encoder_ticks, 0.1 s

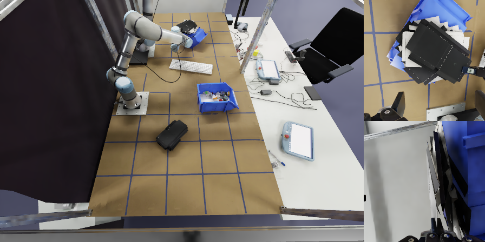R joints 133 -47 79 -31 55 -81, 429 407 195, 23 97 -1, -17 3 -99, 1. L joints -48 -105 -59 -120 82 43, 498 598 420, -9 -27 -96, 4 -96 27, 87. Camera 421 -1131 1018, 0 49 -87, 100 -1 -1
3557,1509,2946,1701,2674,1128,1,1507,848,1373,678,2984,2536,87

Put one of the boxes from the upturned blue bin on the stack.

3556,1484,2951,1719,2674,1128,0,1507,848,1373,678,2984,2536,87
